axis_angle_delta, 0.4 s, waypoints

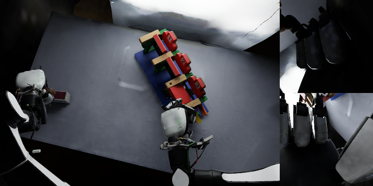R 333 -78 161, 32 -1 -95, -81 -52 -27, 89, tips 39 130 73, 44 12 81, 26 78 11, 41 75 -2, 54 74 -18. L 306 451 108, 29 -41 -86, 81 59 -1, 28, tips 39 -98 75, 40 -43 78, 23 -72 15, 36 -75 1, 52 -72 -12. Camera 174 47 985, 24 6 -97, 25 -97 0

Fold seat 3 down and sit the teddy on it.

right position: -1.0 0.5 -2.1; rotation: -0.74 -0.49 0.47 15.9; gripper: 9.4; thumb: 0.0 0.0 0.0; index: 0.0 0.1 0.0; middle: 0.0 0.0 0.0
left gripper: 0.0
